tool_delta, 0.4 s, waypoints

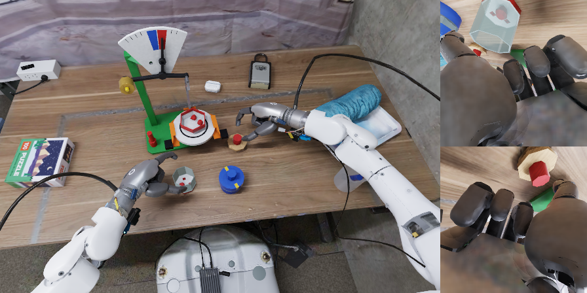R 74 712 473, -54 82 -16, 28 0 -96, 46, tips -49 -137 237, -46 -193 238, -14 -136 142, 7 -136 145, 23 -141 130. L -128 708 313, 63 74 22, -34 0 94, 91, tips -48 114 231, -50 221 232, -12 139 144, 10 141 147, 28 145 133. Camera 788, 0 86 50, 100 0 0

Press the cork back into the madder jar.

R506499519500501501502i500500500m500500500l500500500 L500500500500500500503i500500500r500500500
